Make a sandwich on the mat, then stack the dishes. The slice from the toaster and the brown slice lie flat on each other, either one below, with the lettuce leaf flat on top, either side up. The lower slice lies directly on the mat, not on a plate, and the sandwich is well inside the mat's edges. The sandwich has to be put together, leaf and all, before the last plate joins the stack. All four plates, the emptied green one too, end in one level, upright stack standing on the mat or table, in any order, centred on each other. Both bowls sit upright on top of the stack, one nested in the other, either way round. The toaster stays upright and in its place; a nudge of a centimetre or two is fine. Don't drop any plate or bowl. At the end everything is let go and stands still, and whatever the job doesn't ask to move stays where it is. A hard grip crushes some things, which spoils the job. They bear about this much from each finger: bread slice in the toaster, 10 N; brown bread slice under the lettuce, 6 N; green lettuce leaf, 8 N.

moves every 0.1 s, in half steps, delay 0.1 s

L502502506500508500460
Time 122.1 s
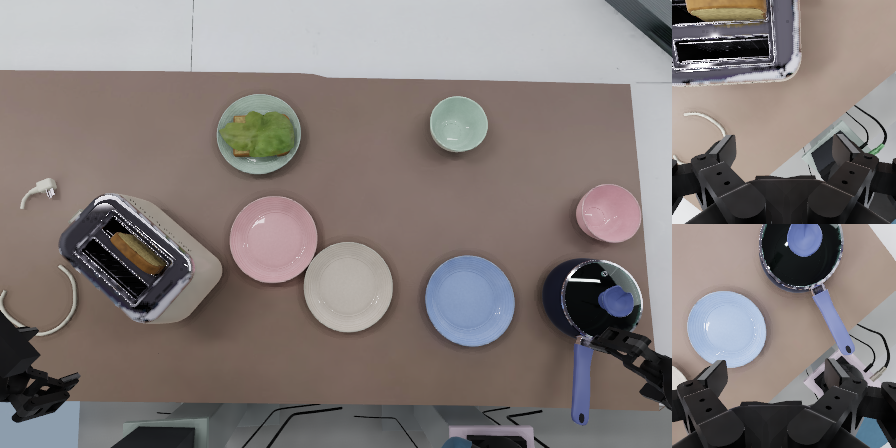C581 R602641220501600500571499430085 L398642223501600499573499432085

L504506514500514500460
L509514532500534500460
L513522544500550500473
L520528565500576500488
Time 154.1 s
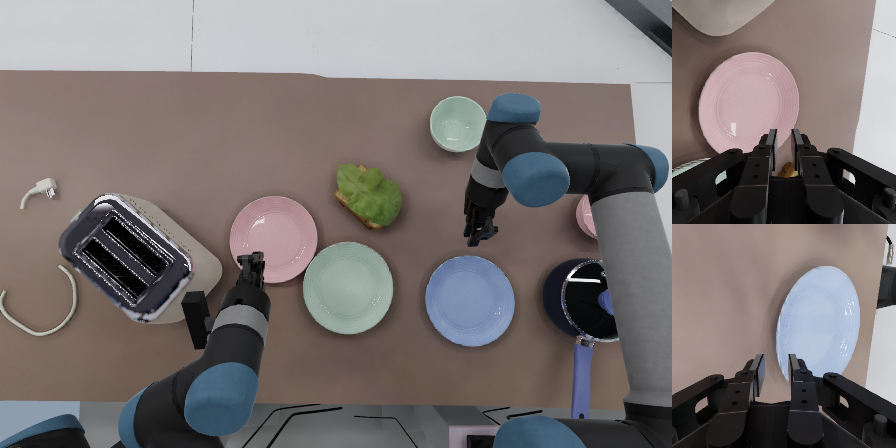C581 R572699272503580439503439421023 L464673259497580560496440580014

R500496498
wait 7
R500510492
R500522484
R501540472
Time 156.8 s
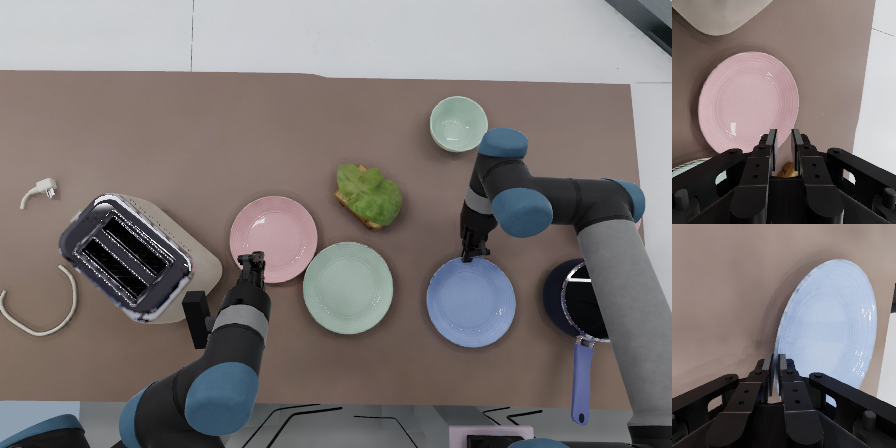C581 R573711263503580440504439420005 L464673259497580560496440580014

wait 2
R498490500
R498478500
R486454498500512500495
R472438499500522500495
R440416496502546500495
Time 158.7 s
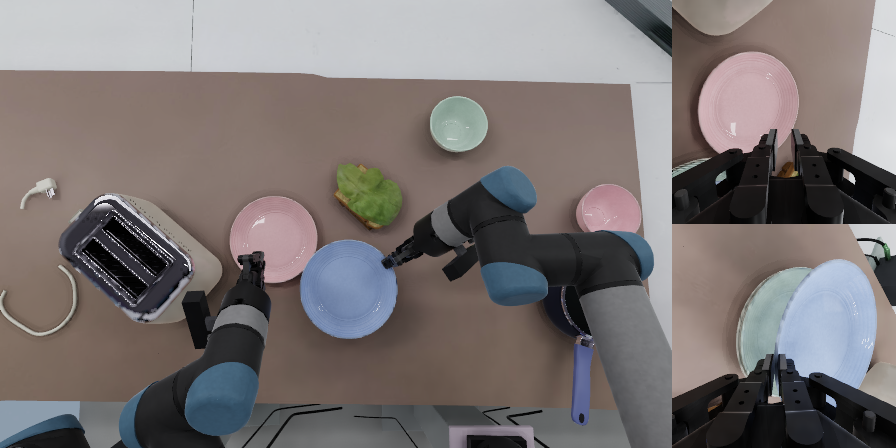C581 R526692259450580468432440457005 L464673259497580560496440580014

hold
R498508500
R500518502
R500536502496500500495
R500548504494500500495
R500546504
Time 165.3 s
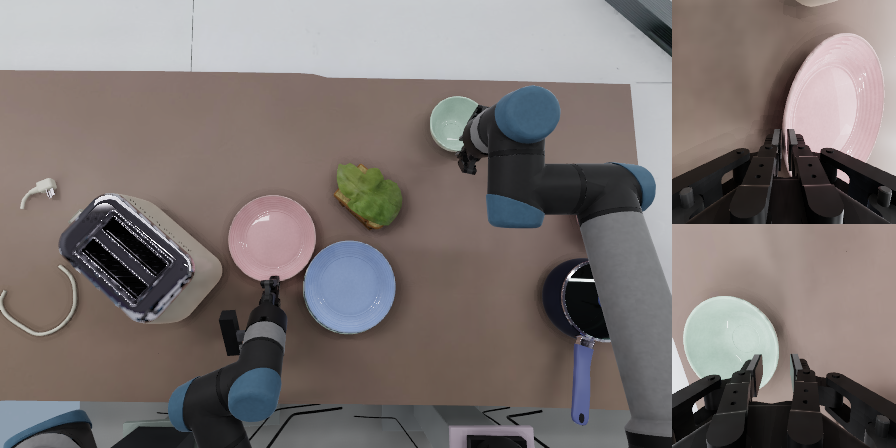C581 R567690321505598521479521404026 L465710250497580560496440580006

L483442529
L489416524500518498494
L494400512500534498494
L506402498500542500494
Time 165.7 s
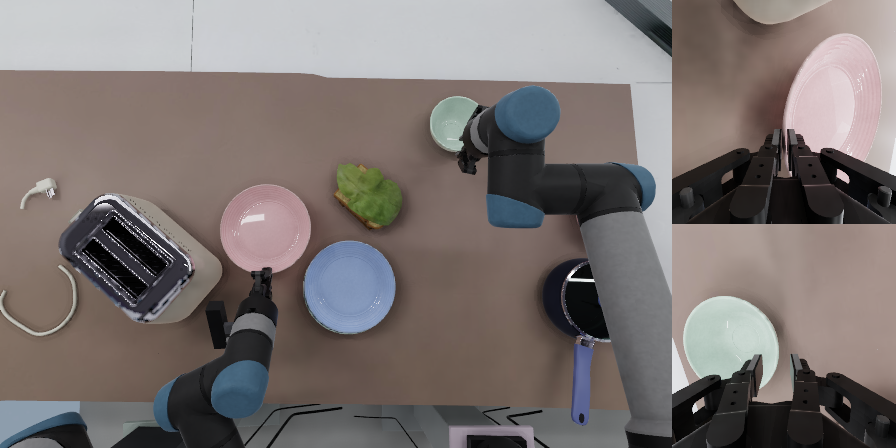C581 R567690321505598521479521404026 L463699254500580560501440580006

L514418490500538500494
L537452467500538500494
L557474450500542500494
L586500421500550500494
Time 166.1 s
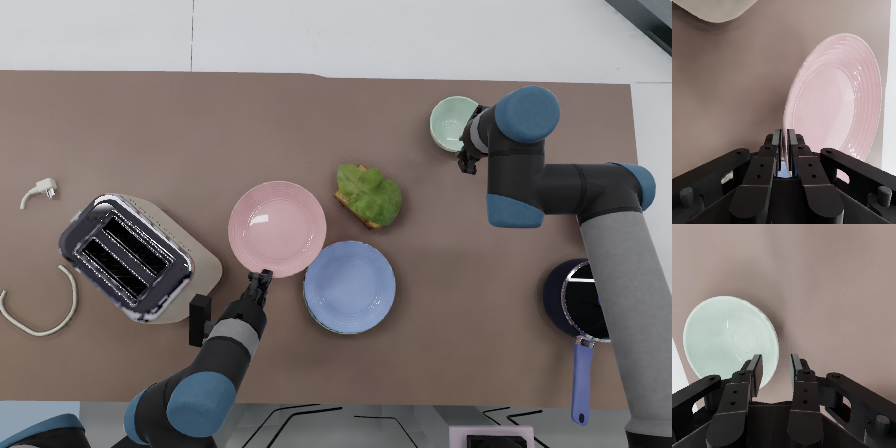C581 R567690321505598521479521404026 L469687249517580557524441577006

L601510407500558500494
L599518407500554500494
L586518417500548500494
L556514444498532500494
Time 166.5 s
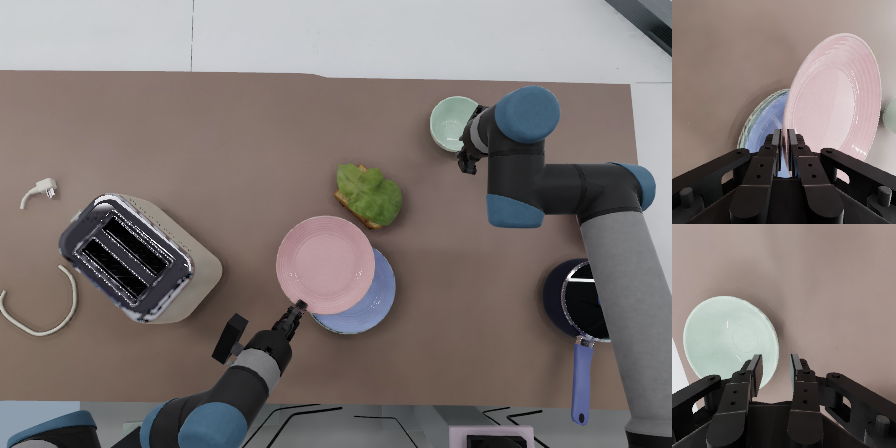C581 R567690321505598521479521404026 L484688235533580549545441566006

L539508461498524500494
L516504484500510500494
L508502492
hold
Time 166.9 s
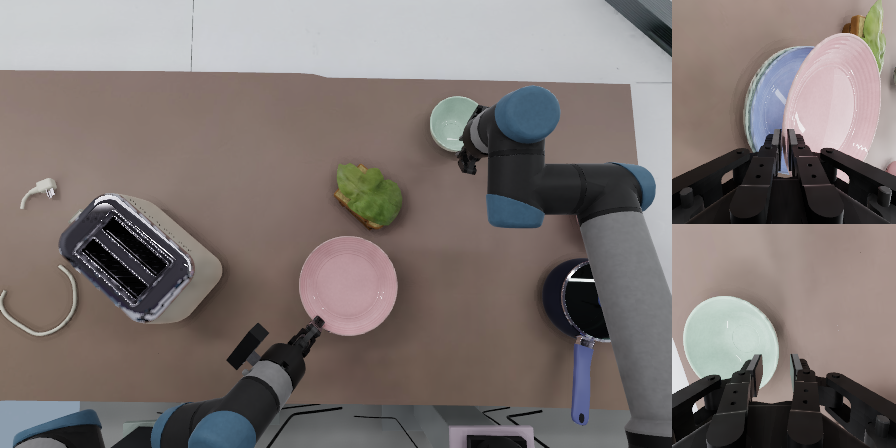C581 R567690321505598520479521404026 L491690229540581544554441560006

hold
hold
L502514496
L504528494504500502494
L504544494
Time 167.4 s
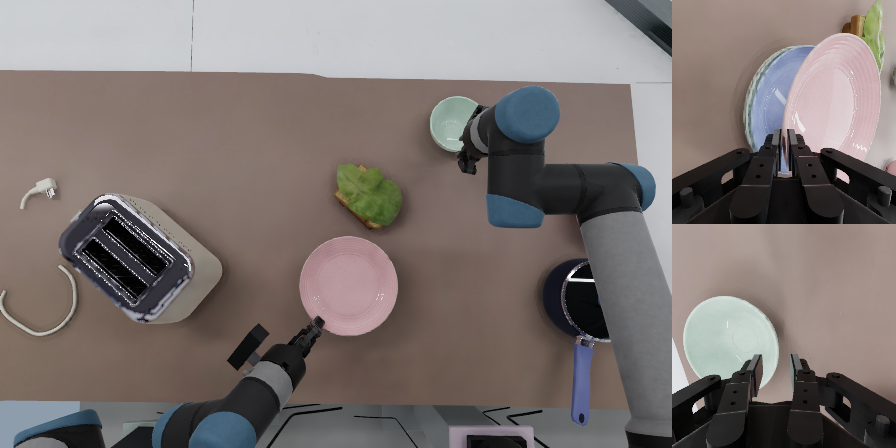C581 R567690321505598520479521404026 L491691228540580544554441560006

L504546494506500504494
L502540496
L500528498
L498516500
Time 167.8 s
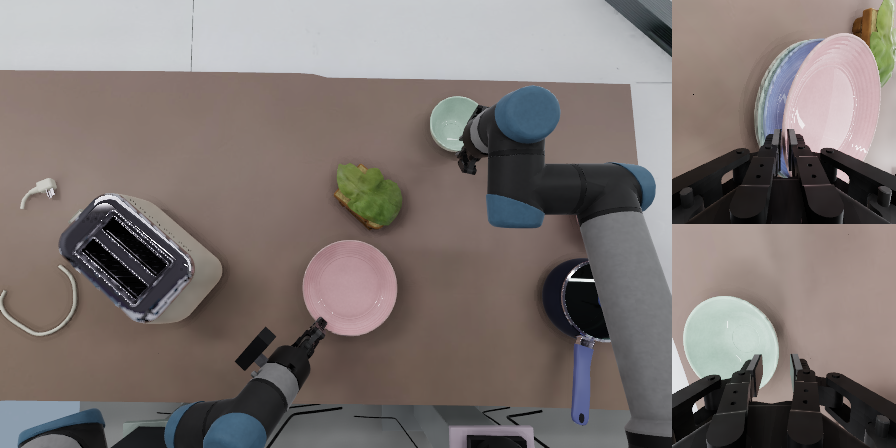C581 R567690321505598520479521404026 L492698228538580546555440558006

L498508500
L498502500500500500520
L498502500500500500520
L498502500500500500520
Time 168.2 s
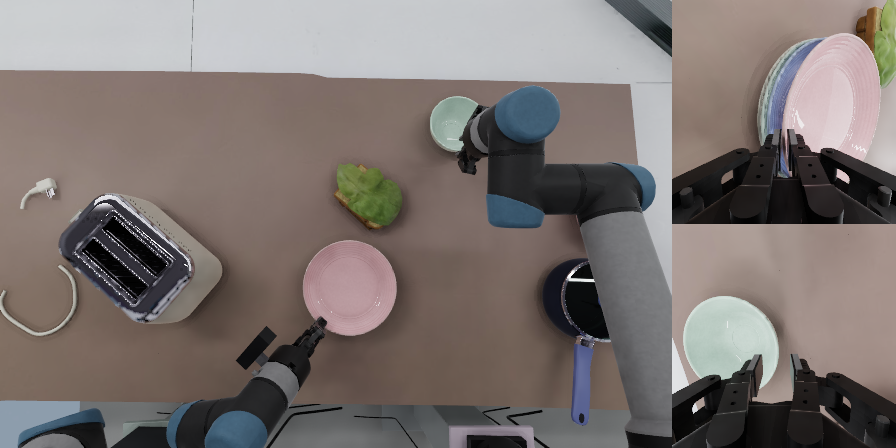C581 R567690321505598520479521404026 L492700227539580546555440558018

L498502500500500500508
hold
hold
hold
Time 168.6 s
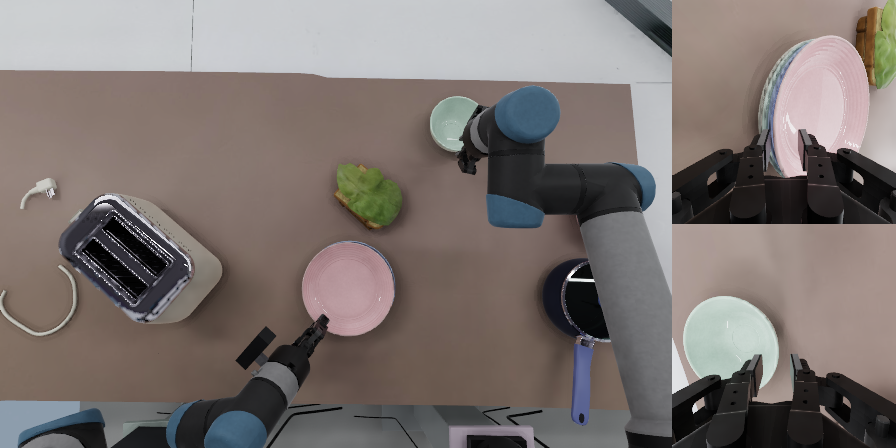C581 R567690321505598520479521404026 L491700227539580546555440558026

hold
R500514504 L494494494
R500526506 L490488488
R498546512 L483478480
R498556514 L481474477
R498554512 L475454471
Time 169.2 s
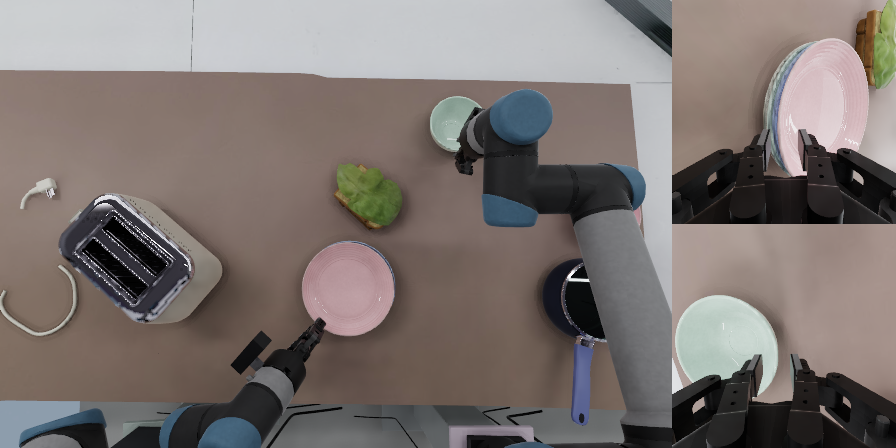C581 R567696322505598520479521404026 L489698225538580546555440558026

R500540510 L473436467
R500528508 L481398475
R502524508 L492374486
R502514504 L500352496
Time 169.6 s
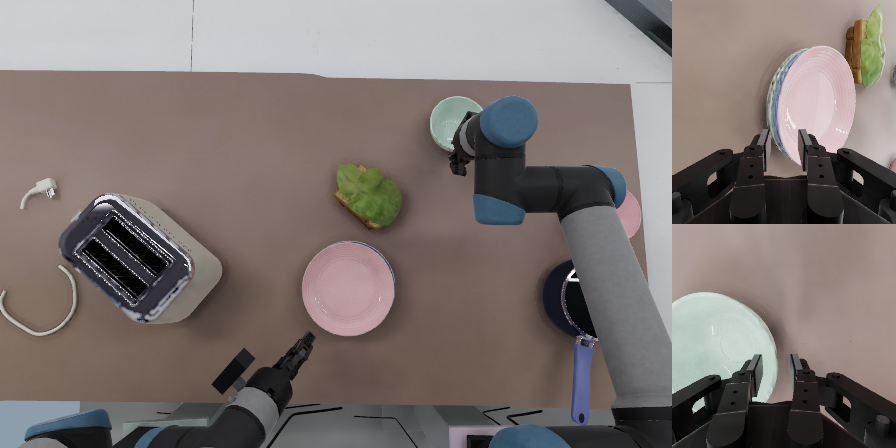C581 R567703324505598520479521404026 L485685220538580546555440558026

R502506502 L502348498
R502500502502500500474 L504346500500500498540
R502500502502500500474 L504346500500500498540
R502500502502500500475 L504366500500500498540
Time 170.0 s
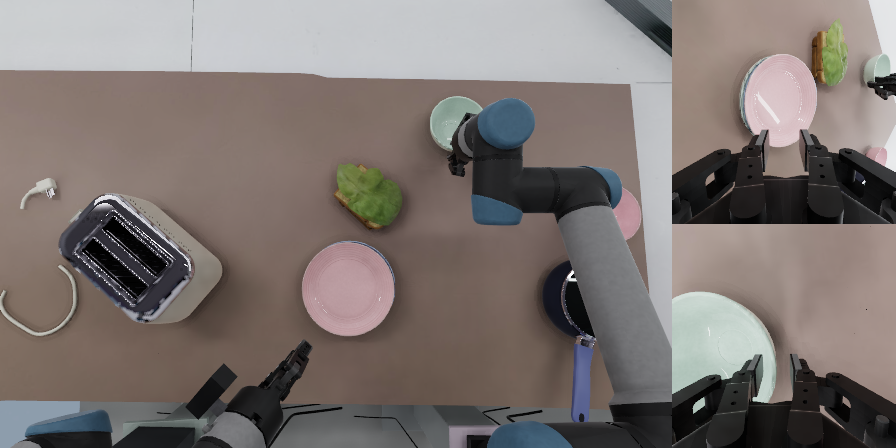C581 R567705324505598520479521404018 L485658220538580546555440558034

R502498502500500500489 L502384500500500498540
R502498500500500500494 L502422500500500498533
R502498500500500500494 L500444500500500498521
R502498500500500500494 L500474500500500500509
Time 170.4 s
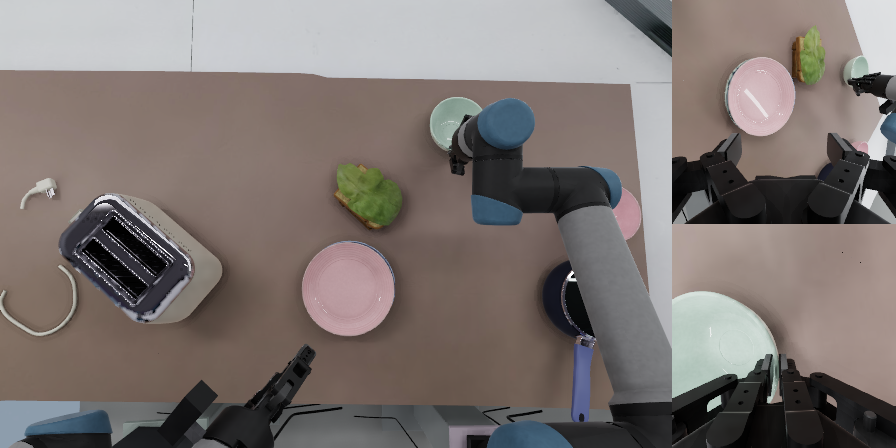C581 R567705324505598521480521404006 L485640220538580546555440558080

R500498502 L502486500
R500500500 L502494500
R500500502 L502494500
L502494500
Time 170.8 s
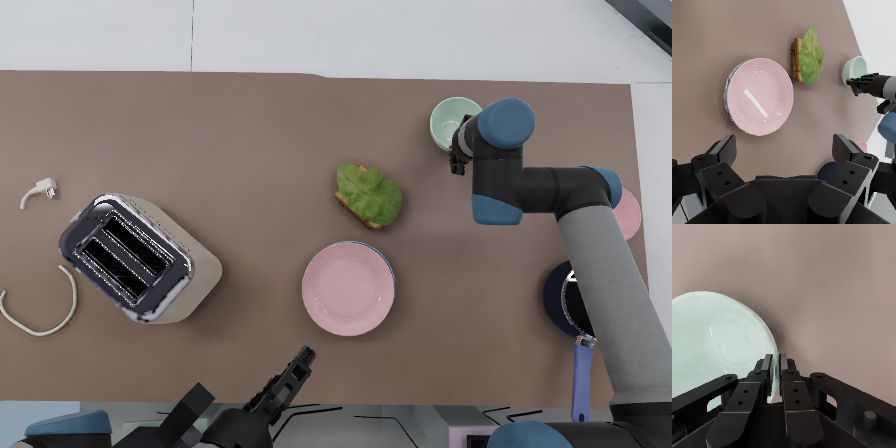C581 R567705324505598520480521404006 L485638220538580546555440558085

L502494498
L500496498
hold
hold
hold
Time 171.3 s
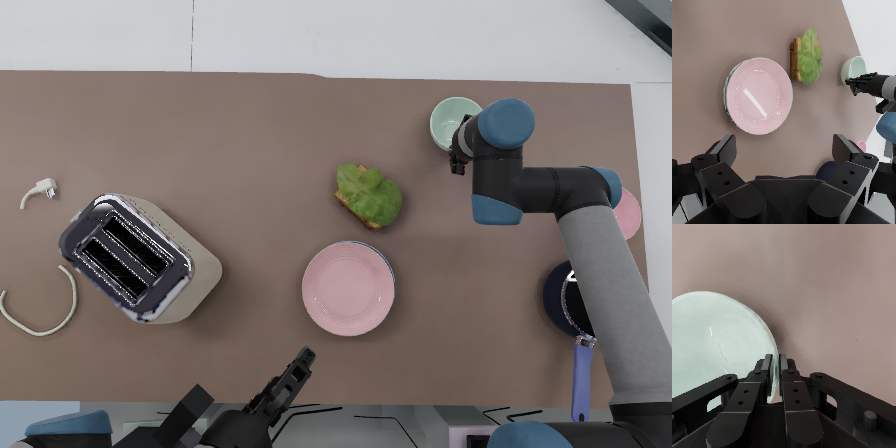C581 R567705324505598520480521404006 L485638220538580546555440558085

hold
R500488500
R500476500
R494460488502492500494
R487452478502484500494
R470442449502462502494
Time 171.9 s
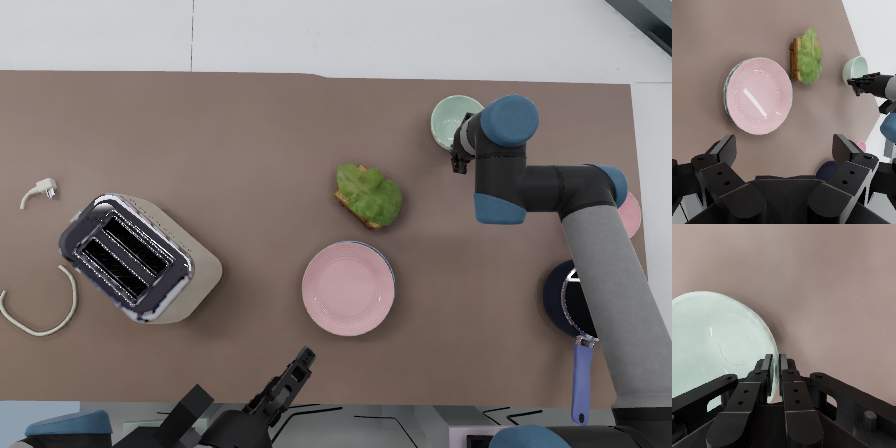C581 R566700322504598521484521404006 L485638220538580546555440558085

R456440429500446502494
R439432402500428500494
R433428392500420500494
R426436378502414500494
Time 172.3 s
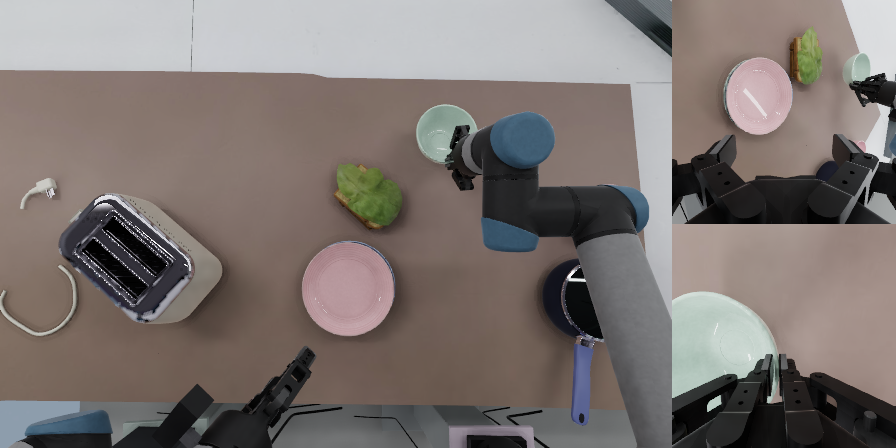C581 R559690310496598521516521403006 L485638220538580546555440558085

R426448376502414502494
R422470370500414500494
R422482368500416500494
R420498366500416500494
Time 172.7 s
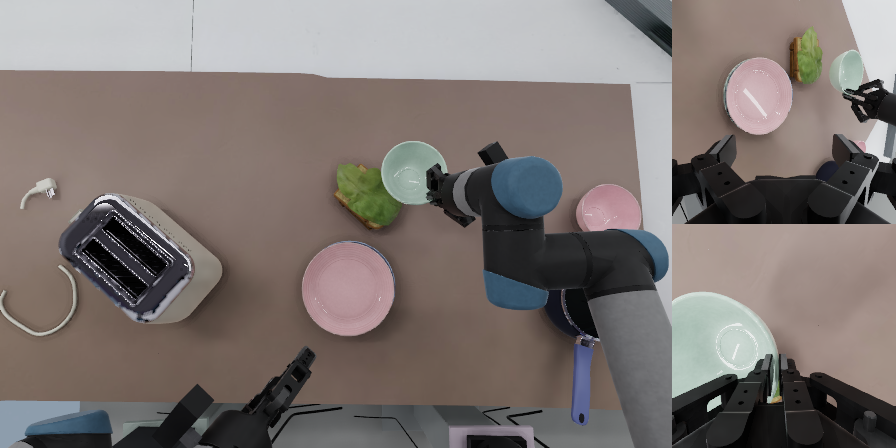C581 R546682288486598516563521426006 L485638220538580546555440558085

R422502366502416502494
R422510366500416500494
R424512368500418500494
R435512386500428500494
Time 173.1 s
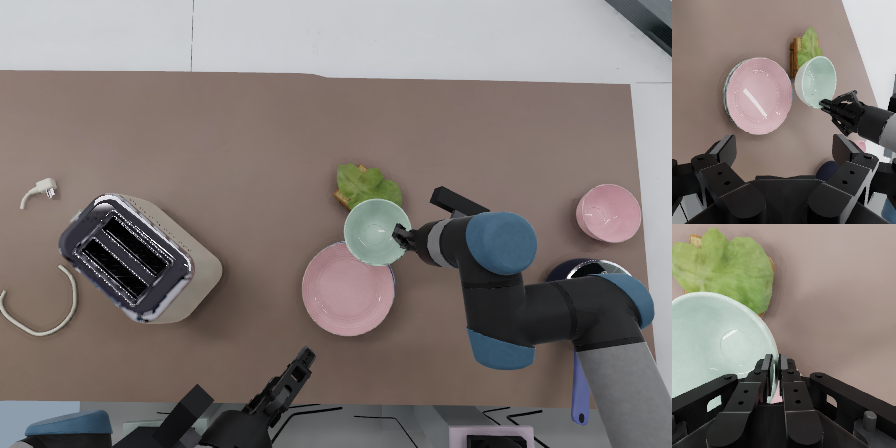C581 R532683265480598507592521468006 L485638220538580546555440558085

R445510404500440502494
R462506433500460500494
R473504453500472500494
R487500476500488500494
